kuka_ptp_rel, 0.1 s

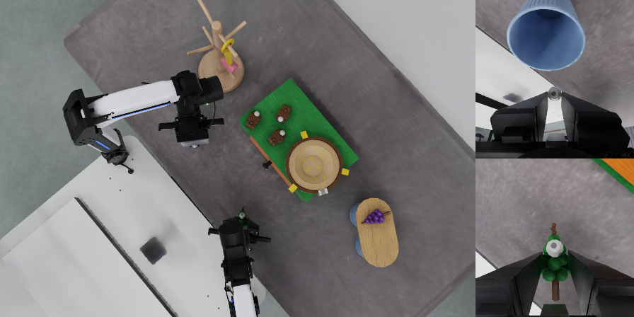R joints 59 59 33 -35 11 -164, 157 -107 78, 38 31 -87, 64 -77 1, 32. L joints -20 90 75 -83 30 108, 199 141 148, -33 -43 -84, 81 -59 -1, 16. Camera 176 -70 1286, 7 9 -99, 75 -66 0

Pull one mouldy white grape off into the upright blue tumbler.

R: GRIP(28.4)
L: PTP_REL {A1 1.44, A2 0.01, A3 -0.08, A4 -0.29, A5 -0.29, A6 0.94}
L: GRIP(11.2)
